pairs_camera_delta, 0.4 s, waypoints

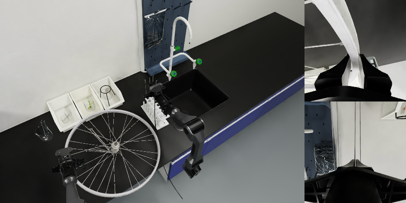R -18 -108 1324, -49 -69 53, -87 39 -30, 2. L -476 349 1126, -40 12 91, -88 23 -42, 14. Camera 1235, 0 -62 -79

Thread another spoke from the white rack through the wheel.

R: position x=-5 y=-40 z=-72 rotation rx=+1.2 ry=-0.7 rz=+0.5 grip=-2 | L: position x=+0 y=-1 z=+0 rotation rx=+0.5 ry=+0.1 rz=-0.5 grip=-5
